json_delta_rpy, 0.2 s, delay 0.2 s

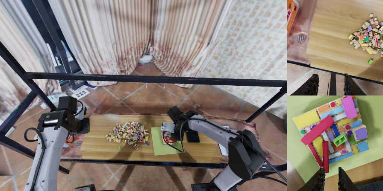R 283 -157 81, 9 4 -100, 94 -35 7, 18. L 275 340 250, 36 4 -93, 12 -99 0, 31. Camera -48 63 843, 67 -5 -74, -6 -100 1

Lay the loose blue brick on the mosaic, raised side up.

{"right": {"position": {"x": 1.2, "y": 20.1, "z": -0.5}, "rotation": {"roll": -0.1, "pitch": 1.0, "yaw": -2.7}, "grip": 0.23}, "left": {"grip": 0.32}}
